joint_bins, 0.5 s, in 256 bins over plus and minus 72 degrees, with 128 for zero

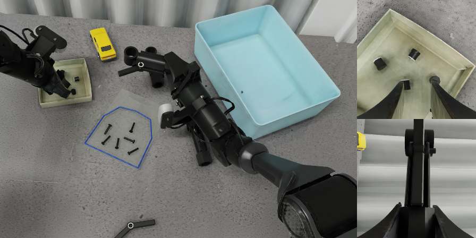R joints 20 110 -56 -14 -56 -81, 468 -58 146, 84 53 11, -11 -3 99, 30. L joints -4 116 -97 -26 56 49, 483 195 46, 34 -34 -88, -65 -75 4, 24. Camera 0 -3 714, 50 -10 -86, -2 -99 11

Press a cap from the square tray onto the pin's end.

128 128 128 128 128 128 0 128 128 128 128 128 128 61
